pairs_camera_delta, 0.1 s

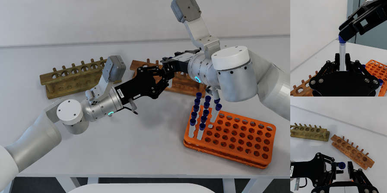R 63 -89 783, -32 -20 93, 90 -39 22, 25. L 58 -59 832, 89 -43 14, 44 74 -52, 11. Camera 878, -3 -56 -83

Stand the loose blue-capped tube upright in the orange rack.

R: position x=-3 y=+0 z=+9 rotation rx=+0.0 ry=-0.3 rz=+0.2 grip=-25 | L: position x=+0 y=+0 z=+0 rotation rx=+0.1 ry=+0.2 rz=-0.1 grip=-11
